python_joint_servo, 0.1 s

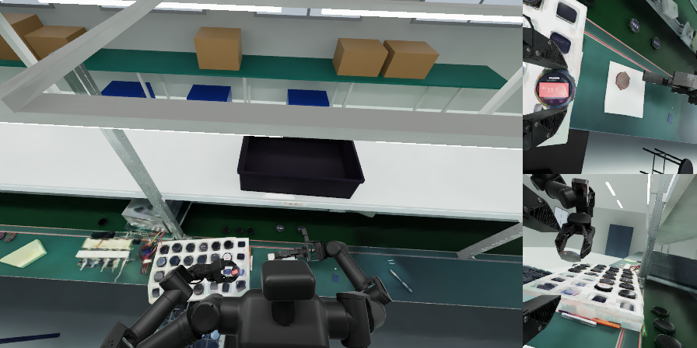R joints -18 -40 32 -93 -89 65 35, 309 -1 144, -13 98 -12, 21 -9 -97, 80. L joints 67 56 33 -142 16 15 -45, 221 201 139, 23 -69 -69, -96 -27 -5, 56. Camera -75 75 1310, 63 1 -78, 5 -100 2
right.servo_j([-0.321, -0.690, 0.551, -1.615, -1.547, 1.142, 0.614])
right.gripper.move(0.080)
left.servo_j([1.168, 0.970, 0.576, -2.483, 0.274, 0.265, -0.782])
left.gripper.move(0.056)

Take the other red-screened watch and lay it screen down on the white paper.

right.servo_j([-0.284, -0.641, 0.551, -1.498, -1.632, 1.158, 0.708])
right.gripper.move(0.081)
left.servo_j([0.939, 0.974, 0.289, -2.365, 0.406, 0.083, -0.664])
left.gripper.move(0.042)
